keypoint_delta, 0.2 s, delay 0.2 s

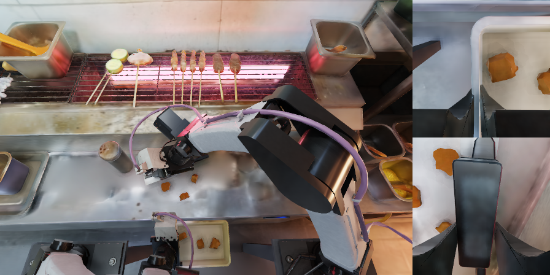R -88 613 216, -47 88 -9, -37 -11 92, 38. L -97 729 -15, 7 84 54, 100 -9 2, 4. Camera 699, 1 88 47, 100 -1 0

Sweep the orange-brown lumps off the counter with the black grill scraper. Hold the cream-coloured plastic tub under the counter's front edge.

R489495503481493537509500467 L500500496498500499507500500
